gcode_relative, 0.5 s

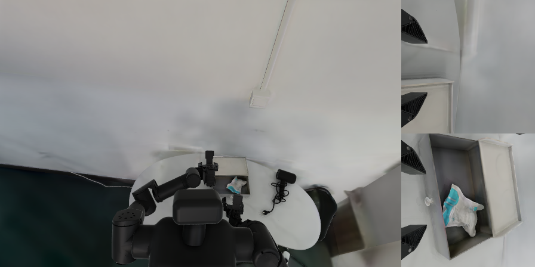R 318 -216 65, 75 -6 -66, -12 -99 -4, 78. L 514 -55 145, 71 2 -71, 4 -100 1, 75. Camera -122 -13 1253, 62 1 -78, 5 -100 2

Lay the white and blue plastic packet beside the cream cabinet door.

T1 G91 G1 X54.0 Y-15.3 Z11.7 A2.9 B22.1 C-13.4 S100.0
T2 G91 G1 X-26.9 Y124.1 Z18.2 A0.3 B-2.9 C-0.5 S107.8
